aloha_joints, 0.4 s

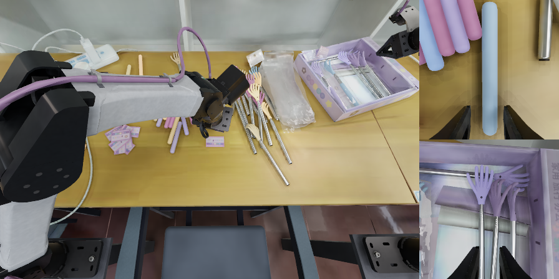R joints -14 132 115 -44 -13 -31, 556 -500 119, 52 11 -85, 32 -94 8, 16. L joints -49 132 97 -36 -13 -33, 361 39 20, 38 -10 -92, -25 -97 0, 27. Camera 43 60 530, 45 -1 -89, -1 -100 1
[-0.857, 2.305, 1.689, -0.621, -0.228, -0.572, 0.30, -0.247, 2.296, 2.002, -0.765, -0.229, -0.535, 0.18]

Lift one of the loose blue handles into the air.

[-0.853, 2.333, 1.715, -0.614, -0.226, -0.570, 0.29, -0.247, 2.287, 1.980, -0.760, -0.231, -0.535, 0.17]
